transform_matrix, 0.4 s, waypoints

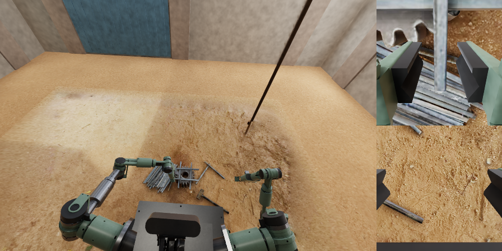R 407 -445 297, 28 1 -96, 1 -100 -1, 75. L 468 87 111, 1 -11 -99, -100 0 -1, 30. Camera -87 -33 1422, 67 2 -74, 6 -100 3
right matrix: 0.959 0.007 0.284 0.407 0.003 -1.000 0.015 -0.445 0.284 -0.014 -0.959 0.297; gripper: 0.075
left matrix: 0.003 -1.000 0.014 0.468 -0.994 -0.005 -0.108 0.087 0.108 -0.014 -0.994 0.111; gripper: 0.030

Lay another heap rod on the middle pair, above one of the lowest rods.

right matrix: 0.959 0.006 0.284 0.407 0.002 -1.000 0.014 -0.445 0.284 -0.013 -0.959 0.297
left matrix: 0.034 -0.999 0.014 0.466 -0.994 -0.036 -0.108 0.101 0.108 -0.010 -0.994 0.133; gripper: 0.031
